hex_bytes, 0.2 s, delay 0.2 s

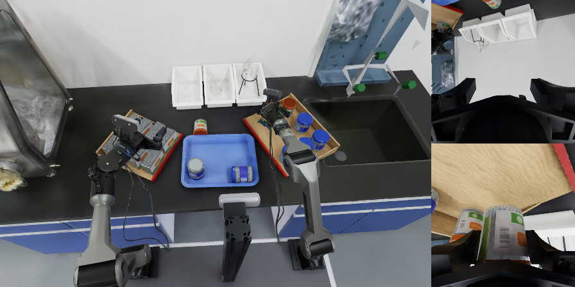R 248 930 797, 20 74 64, -96 3 27, 60. L -224 681 517, 35 31 88, -93 0 37, 83. Camera 1032, -1 83 55, 100 1 0

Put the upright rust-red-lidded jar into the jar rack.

80D7B983D7FF8087E568F80080080080080080002A
